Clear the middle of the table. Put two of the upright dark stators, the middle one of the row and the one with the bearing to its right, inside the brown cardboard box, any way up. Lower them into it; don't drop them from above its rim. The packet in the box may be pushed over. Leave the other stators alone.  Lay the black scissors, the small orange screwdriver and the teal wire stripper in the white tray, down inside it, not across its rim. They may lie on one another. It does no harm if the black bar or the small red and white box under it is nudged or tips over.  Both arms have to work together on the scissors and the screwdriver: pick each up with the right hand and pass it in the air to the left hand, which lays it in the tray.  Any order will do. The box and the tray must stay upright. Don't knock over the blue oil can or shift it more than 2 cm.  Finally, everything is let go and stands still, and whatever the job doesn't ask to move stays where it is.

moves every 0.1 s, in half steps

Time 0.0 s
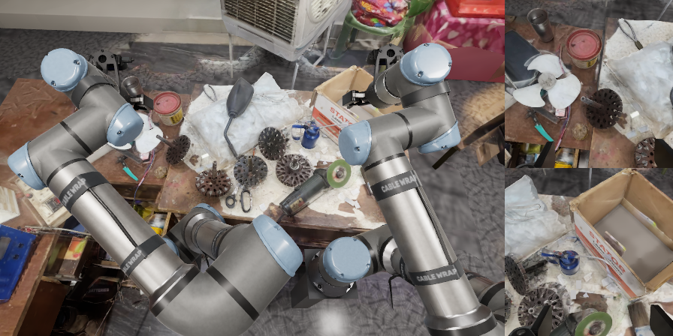C560 R577665393500588547600500500088 L415666390500589545600499503088

R486514499494496499460 L489518502496494499460
R469530499490490498460 L479536503495488497460
R433566497477478495460 L454582506485474492460
R400598497465468492490 L432624509479460491490
R374626495455458490467 L413658511472450487460
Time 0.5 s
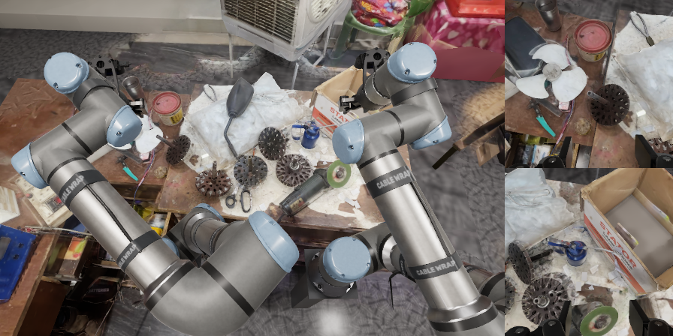C560 R570671393498592539600499508052 L410674391498591540599497512054

R356644493449452488482 L403682512468442486465
R348656493445450487491 L396694513467438484476
R344664490445448487491 L392700514465436484476
R358676492450454486500 L390704513465436484488
R373686491456458488500 L390704513465434484500
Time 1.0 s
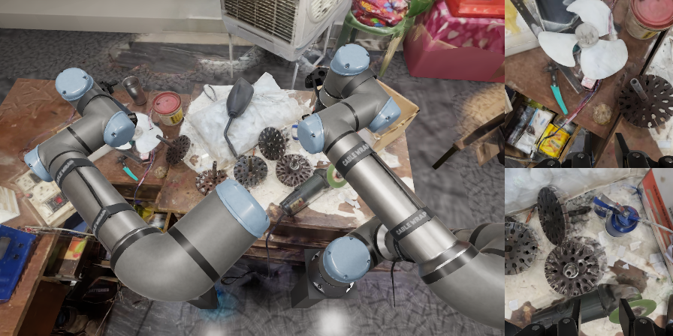C560 R550692392497599515595498531038 L395699393495597525591494540024

R405676492467468492500 L392706512464436486500
R433660495477478495500 L394708512466436486500
R460626495486486497500 L406712509470444487500
R478596497492492498500 L418716508474450488500
R490566498 L439696504479464491500
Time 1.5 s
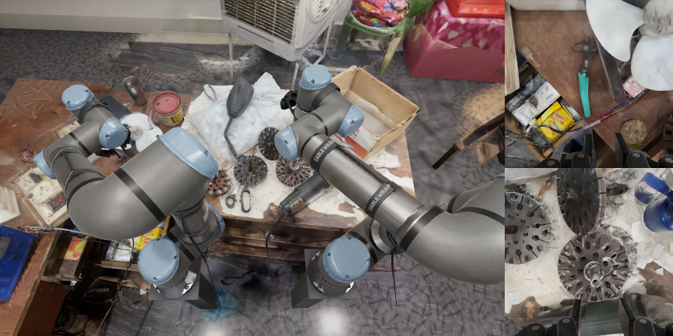C560 R538716392500600501590500544038 L380730395498600507573497568024

R494544499 L458676503485474494500
R498528500 L475636500491484496500
R498516500 L488602499494492499500
R500510500 L494570499
R500504500 L499546498
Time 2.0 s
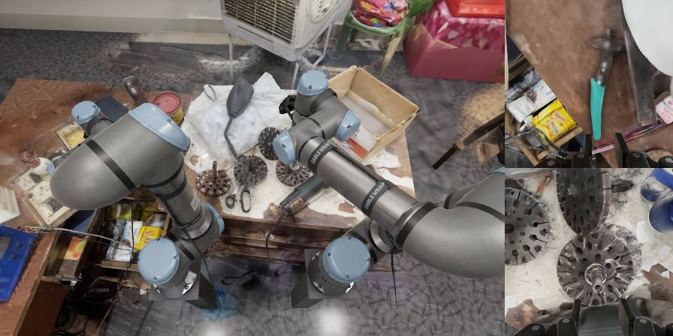C560 R537721391500600500590500545038 L374753395500600500566500575024

L500528498
L500516498
L500510500
L500506500
hold
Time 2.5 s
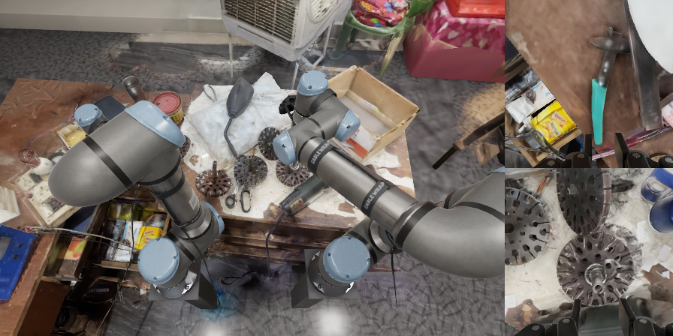C560 R537721391500600500589500545038 L374756395500600500566500576024

hold
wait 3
R500518500 L498520500
R500536502 L496540499500498500500
R501566502 L494568501
R501592504 L494588501
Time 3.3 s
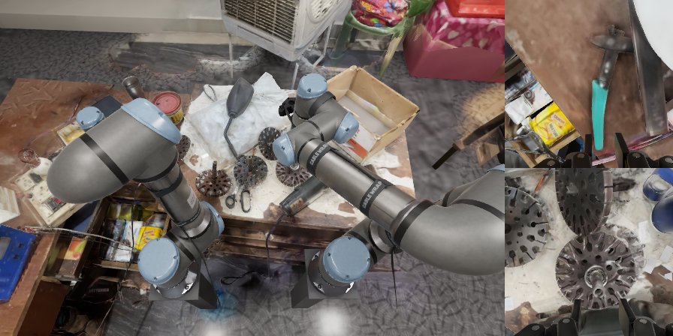C560 R537725392500600500589500545038 L374760395500600500565500576024

R501600502 L494584499
R501600502 L496574499
R502582500 L498556500
R502566500 L498540500
R502546500 L498524500
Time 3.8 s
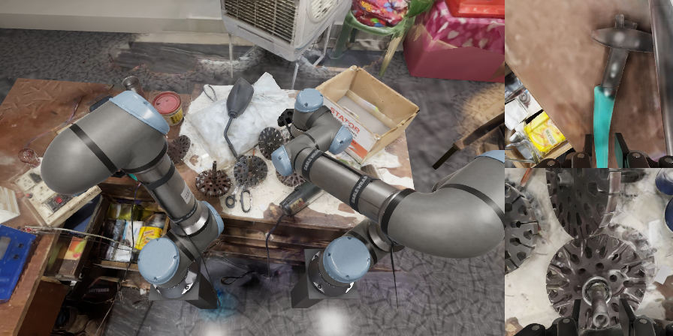C560 R538738392500600500589500545038 L374770395500600500565500576024

R502532500 L498514500
R500520500 L498506500500500500477
R500512500 L498502500500500500477
R500506500500500500462 L498500500500500500477
R500502500500500500462
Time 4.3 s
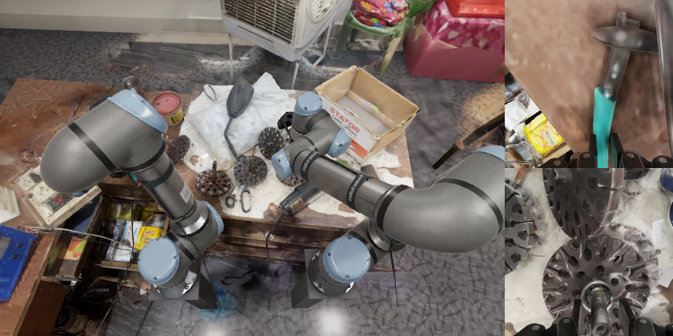C560 R538741392500600500589500545038 L373772395500600500565500576016

R500500500500500500462 L500500500500500500485
L500500500500500500485
R500500500500500500478 L500500500500500500485
R500500500500500500484
R500500500500500500484
R505480497500500500484 L491492484
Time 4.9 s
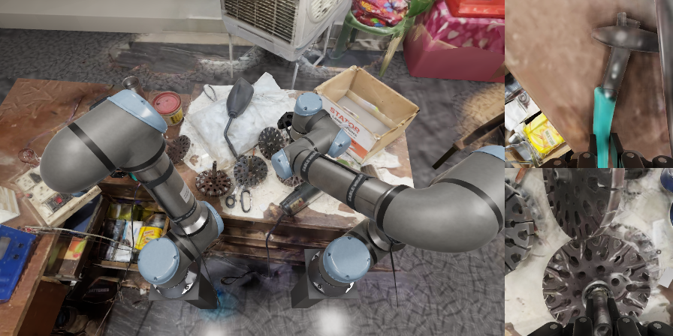C560 R538742392500600500589500545016 L373772395500600500565500576016

R509462496 L481486469
R511410496 L472466452
R508362500 L466450445
R503322503 L472404452
R501294502 L480364464
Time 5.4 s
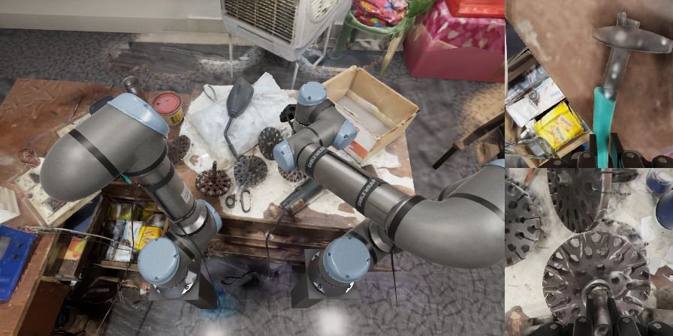C560 R539728391501600499589500545016 L370766389500600500565500576016

R506280510 L474344488500498500490
R513274515 L463334510502494500490
R538286542 L427370547502488500490
R559300565 L395408578502482500490
R588338597 L364450606500478500490
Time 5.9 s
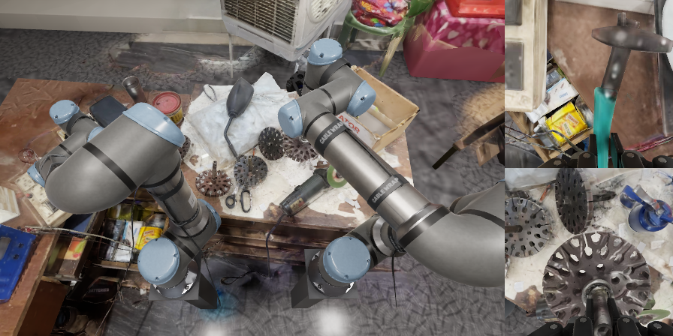C560 R543697396500600499589500545016 L361745392500600500562500579016

R611374622 L343482626500474500490
R631416644 L331502635500472500490
R642448656 L328512640500472500490
R649470664 L345516628500474500490
R652484667 L363516612500478500490
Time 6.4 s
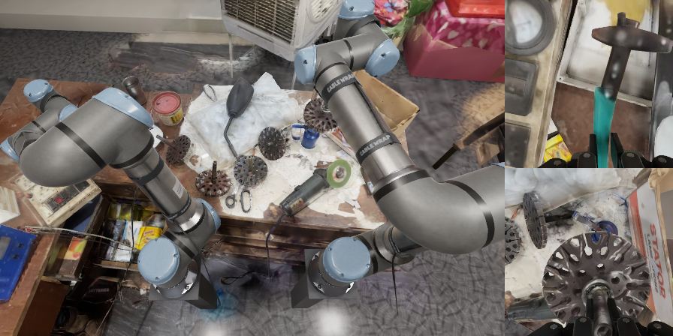C560 R561685417500600499589500545016 L337745412500600500550500586016

R654492669 L396514587500482500490
R655494670 L423510564500488500490
R652496667 L449506543500492500490
R651496665 L466504529
R631496644 L481502518
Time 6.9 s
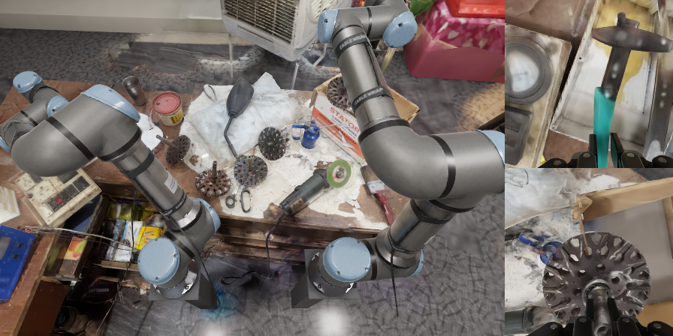C560 R584685442500600499589501545016 L325746421500600500545500589016

R613496623 L489500510
R585496592 L496500507
R562496568 L499500504
R542494547
R528494531
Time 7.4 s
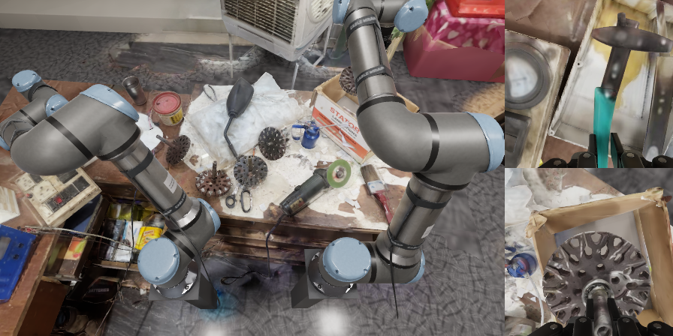C560 R596685455500600499589501545016 L324746422500600500544500590016

R516492520
R509492512
R504492507
R503492505
R501492502
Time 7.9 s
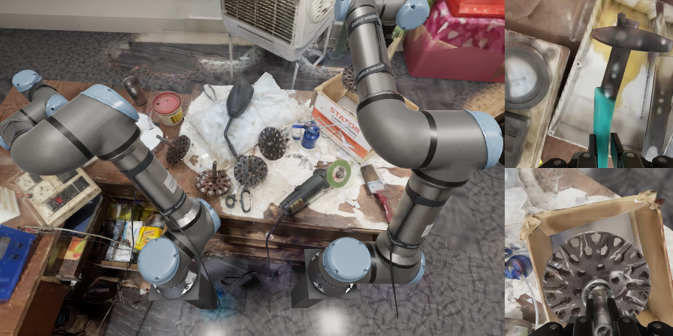C560 R598685457500600499589501545016 L324746422500600500544500590016

R501492502
R500494502
hold
hold
hold
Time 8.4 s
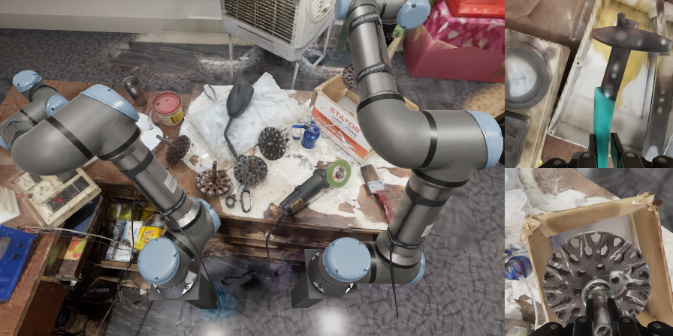C560 R598685457500600500589500545016 L325747422500600500544500590016

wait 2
R500524498 L495520503
R500546498 L492544506
R498602500 L492576506
R498650500 L492604506
R491688502 L495616505
R486714505 L497620503
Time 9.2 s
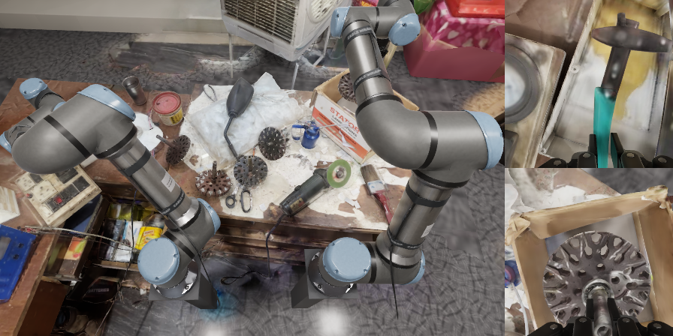C560 R598700457500600500589500545016 L323757423500600500544500590016

R486712507 L500602500
R486704505 L502584500
R491682502 L502562499
R494662501 L502546499
R496628499 L502530499
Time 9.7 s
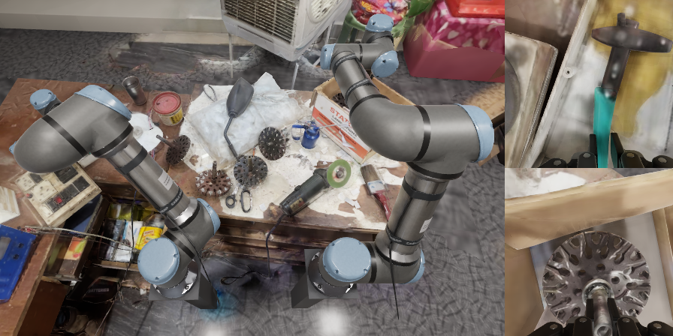C560 R596728459500600500589500545016 L323768423500600500544500590016

R499600498 L502520500
R499570498 L502512500500498500514
R499550498 L502508500500498500508
R499532498 L502506500498498500508
R499522498 L502506499498500500508
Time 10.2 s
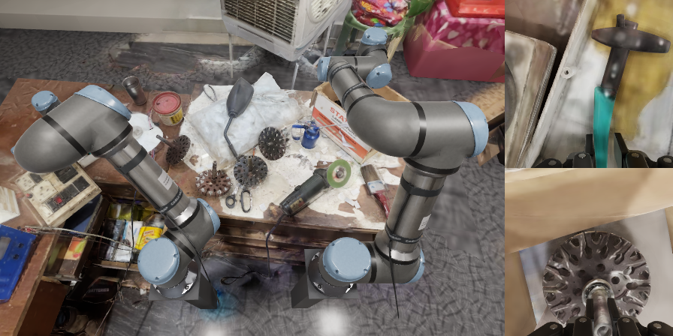C560 R596738459500600500589500545016 L323770423500600500544500590024

R500514498500500500522 L502504499
R500510498500500500522
R500508498500500500522
R500506498498500500522
R501506496498500500514
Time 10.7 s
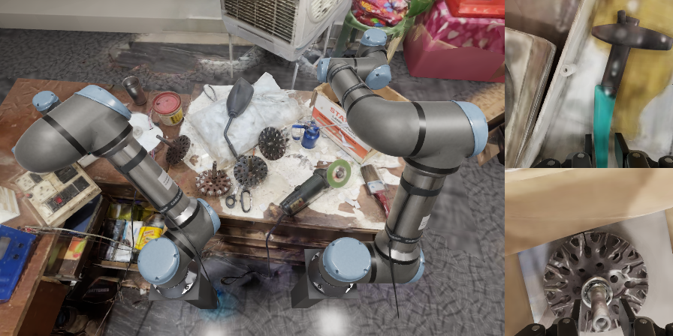C560 R596738459500600501589500545038 L324770423500600499544501590024

R501506494
R501506496
R499506496
R500504498
hold
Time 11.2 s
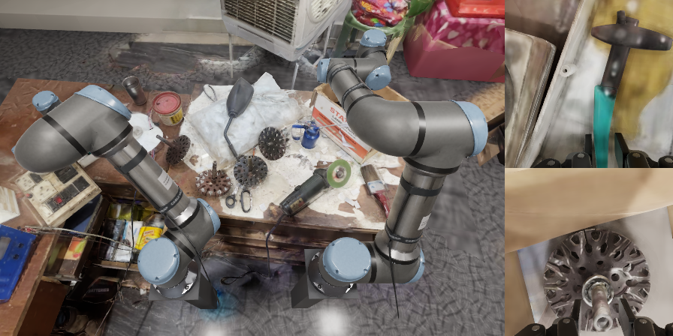C560 R596739458500600500589500545038 L323770423500600499544501590024

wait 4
R500476502 L500480500
R500456502 L500460500
R500404502 L500408500
R500356502 L498364500
R494318499 L500324500500508500508
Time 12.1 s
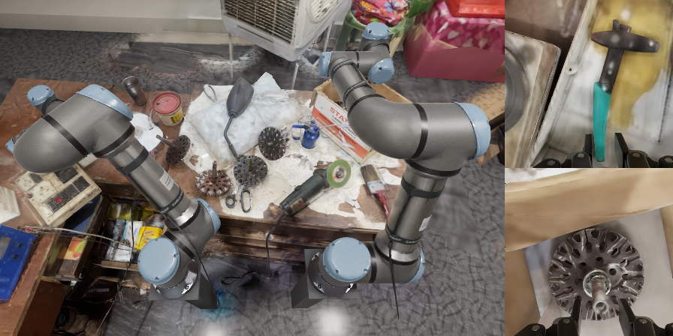C560 R596733458500600499589500545038 L323764423500600499544501590024

R489294493 L500298500500518500508
R457308472 L504288501502536499508
R427328450 L506284499502552499508
R387378422 L508310500502556499500
R355420400 L508336500500556500500
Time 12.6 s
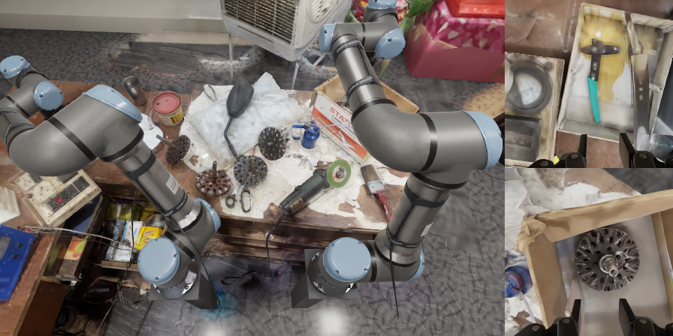C560 R588705453500600500589500545038 L324731423500600500560500580032

R334456385 L506376499500544500500
R321480376 L504408499500534500500
R315492370 L504438499500524500500
R313498370 L502458500500516500500
R311502370 L502476500500510500500
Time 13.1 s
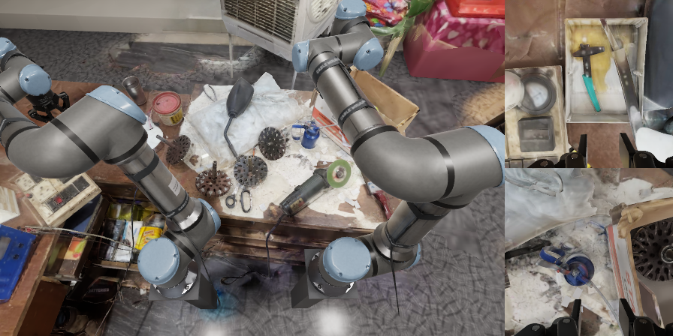C560 R561701435500600500589500545038 L324718423500600500573499568032

R309502367 L502486500
R309502367 L502492500
R309502367 L502496500
R309502367
R311502370
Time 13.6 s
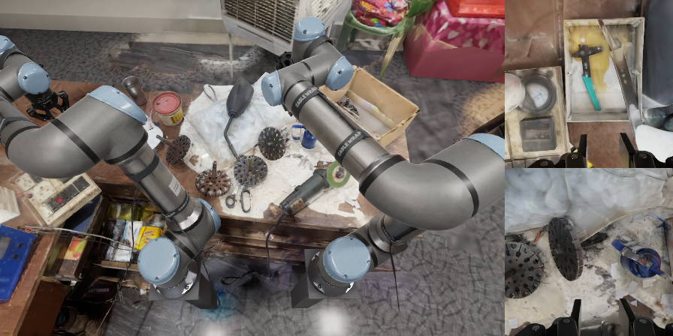C560 R532701416500600500589500545038 L324716423500600500574499567032

R311506370
R311508370
R323538377
R338564386
R377588412
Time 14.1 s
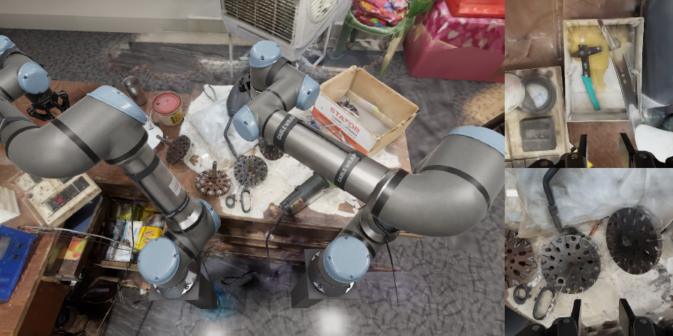C560 R504705397500600500589500545038 L325716423500600500574499567032

R412602436
R447592461
R470578479
R486556489
R493538494
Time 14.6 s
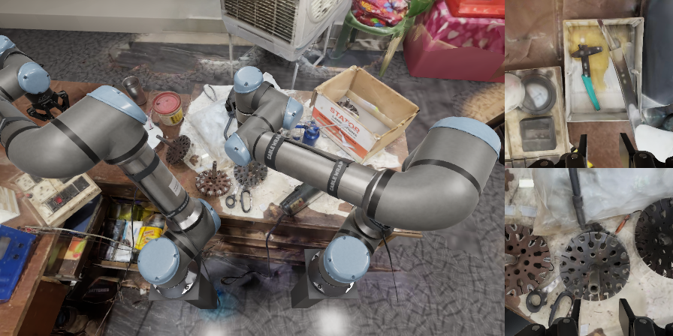C560 R496718391500600500589500545038 L325716423500600500574499567032

R497524497
R499514498
R500508500
hold
hold
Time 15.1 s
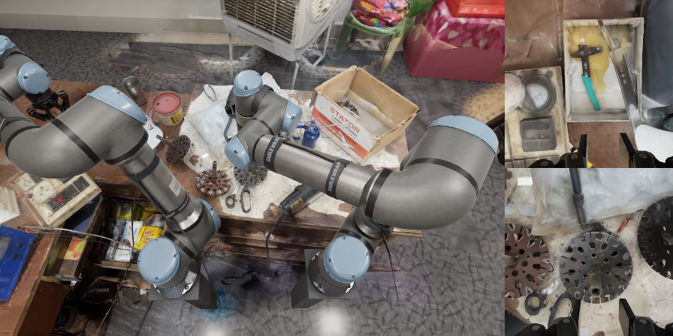C560 R496720391500600500589500545038 L325716423500600500574500567032

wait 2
R498524500
R498548500
R496580499
R496604499
R496600499
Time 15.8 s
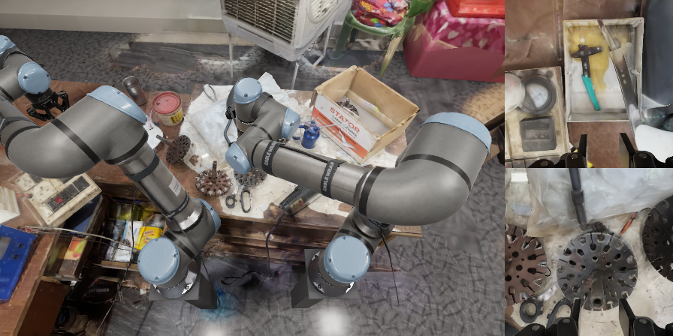C560 R495728391500600500589500545038 L325716423500600500574500567032

R499588498
R499566498
R499546498
R498528500
R498516500
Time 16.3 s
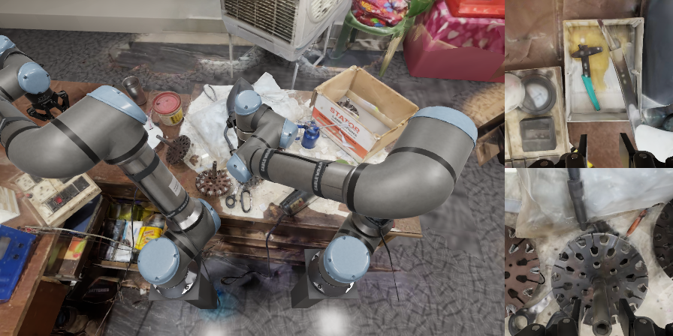C560 R495738391500600500589500545038 L325716423500600500574500567032

R500508500500500500462
R500502500500500500462
R500500500500500500462
hold
R500498500500500500478
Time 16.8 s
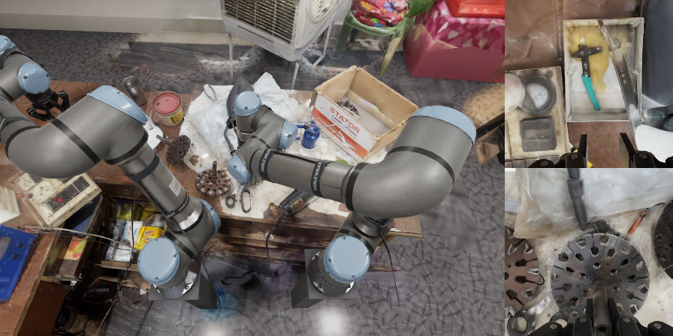C560 R495739391500600500589500545017 L325716423500600500574500567032

R500498500500500500484
R500498500500500500483
R501478494500500500483
R504458491
R504406491
R501356494
R501316496
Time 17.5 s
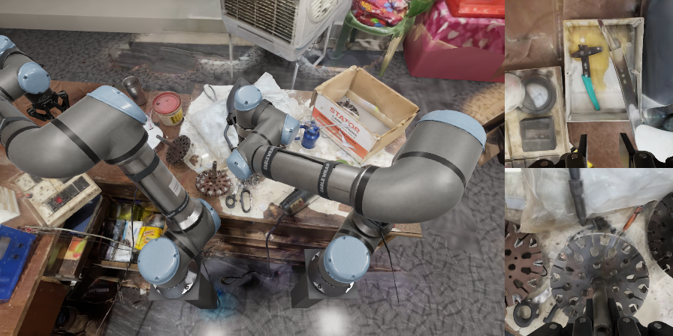C560 R496730390501600499589499545017 L325716423500600500574499567032

R499290498
R511276505
R522270509
R562286525
R598304537
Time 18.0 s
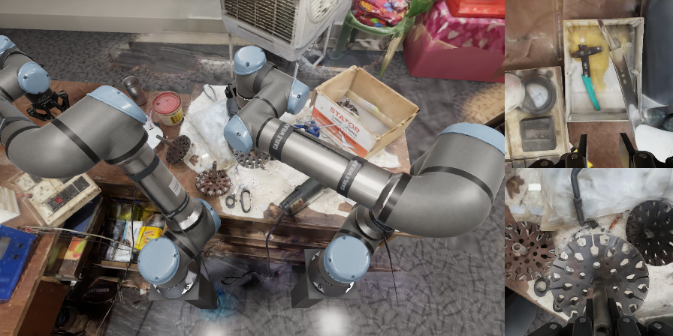C560 R499699391501600499589500545017 L325716423500600500574499567032

R640346553
R669384566
R692424574
R705454581
R713474583
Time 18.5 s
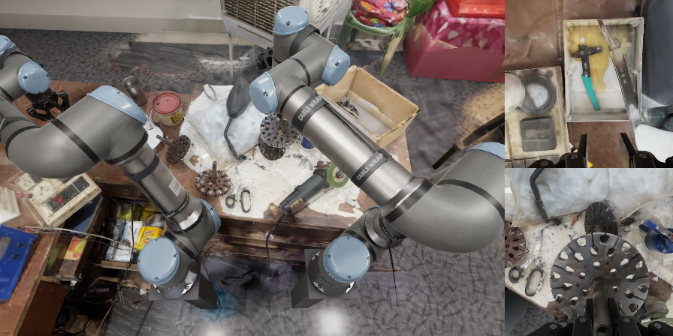C560 R524683401501600499589500545017 L325716423500600500574499567032

R717484583
R716492585
R718496586
R718496586
R718496586
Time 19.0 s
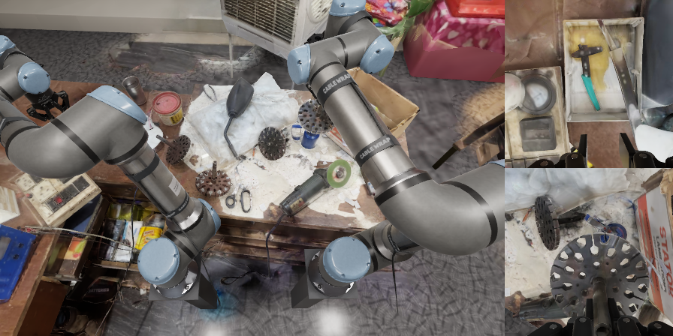C560 R556682414500600499589500545017 L325716423500600500574499567032

R720496586
R720498586
R720498588
R720498588
R718498588
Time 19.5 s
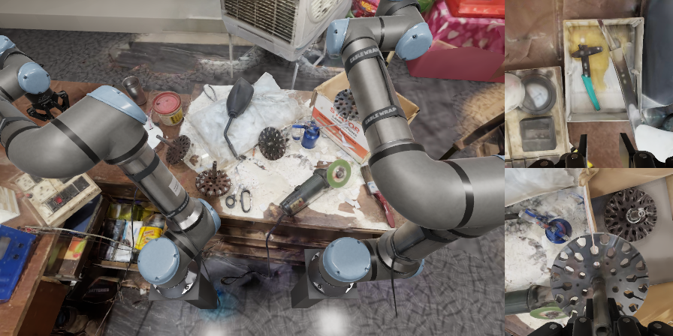C560 R588682427500600499589500545017 L325716423500600500574499567032

R716498585
R690498573
R666498563
R626498548
R594498536
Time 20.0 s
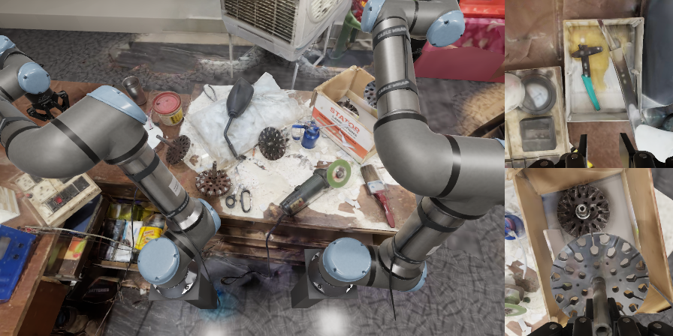C560 R615682437500600499589500545017 L325716423500600500574499567032

R564498525
R543496516
R526496510
R515496508
R509496504
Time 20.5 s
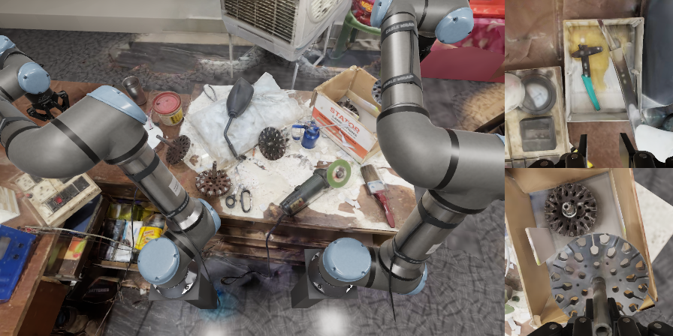C560 R622682440500600499589501545017 L325716423500600500574499567032

R505496503
R503496503
R501496502
hold
hold
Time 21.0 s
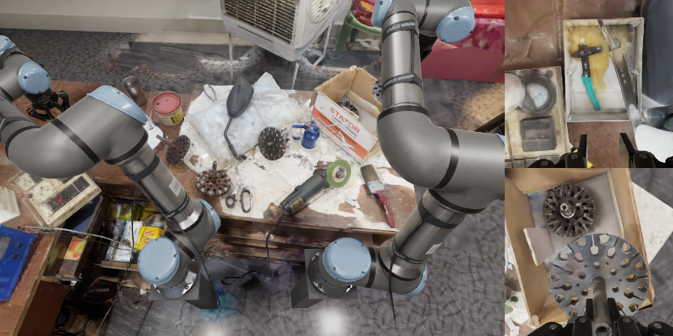C560 R622682440500600500589500545017 L325716423500600500574499567032

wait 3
R500524500
R500546498
R505602497
R509650496
R520686494
R528712494
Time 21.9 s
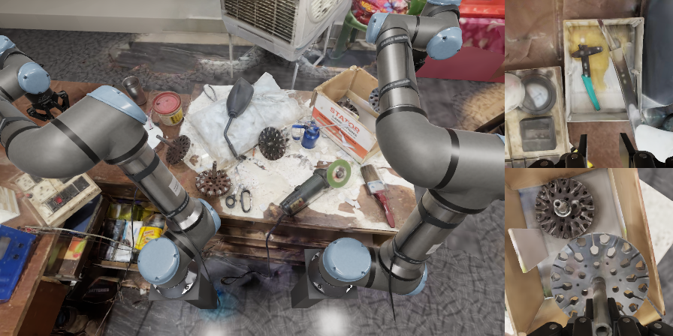C560 R623697440500600500589500545017 L325716423500600500574500567032

R529710492
R524702493
R516678491
R510660494
R505626495
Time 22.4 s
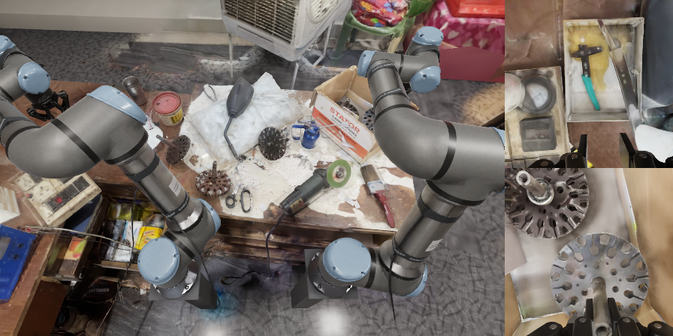C560 R626724440500600500589500545017 L325716423500600500574500567032

R503598495
R501568496
R501546496
R501530496
R501518496
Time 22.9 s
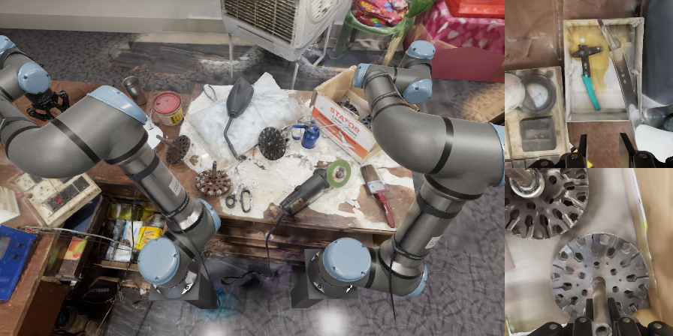C560 R627736440500600500589500545017 L325716423500600500574500567032

R501510496500500500521
R501506496500500500521
R501504496500500500521
R501502496500500502521
R499502496498500501513
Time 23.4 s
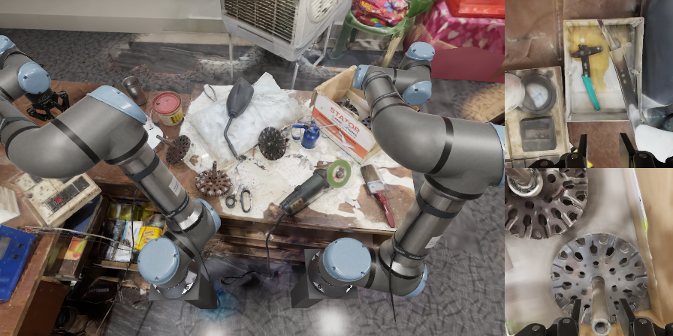C560 R627737440500600501589500545038 L325716423500600500574500567032

hold
hold
hold
hold
hold
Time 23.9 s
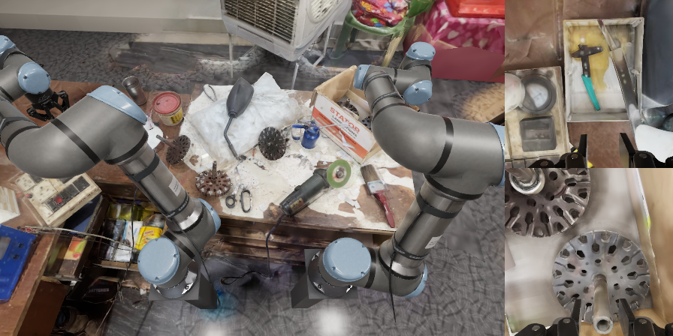C560 R627737439499600499589501545038 L325716423500600500574500567032

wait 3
R500480500
R500458500
R500406500
R500356500
R489322495
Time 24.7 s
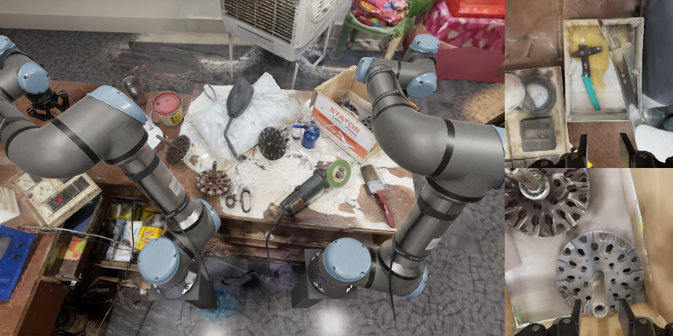C560 R627728440499600499589501545038 L325716423500600500574500567032

R477300493502502500500
R433324478504510501480
R393356467506516501480
R346404454508522502480
R316444445508526502490
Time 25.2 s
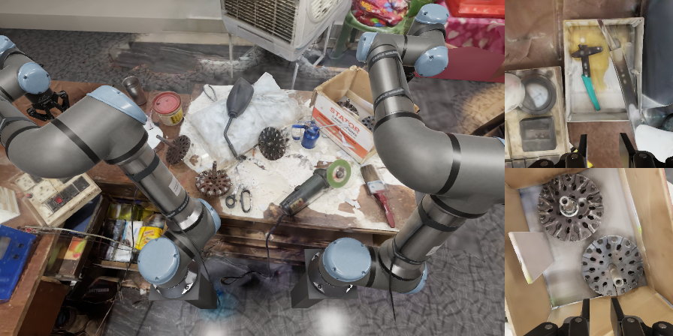C560 R615704437499600502592500540020 L325716423500600500574500567032

R295478436508528502495
R284494433508530502500
R280504432507530504500
R278508432509530504500
R276508429509530504500
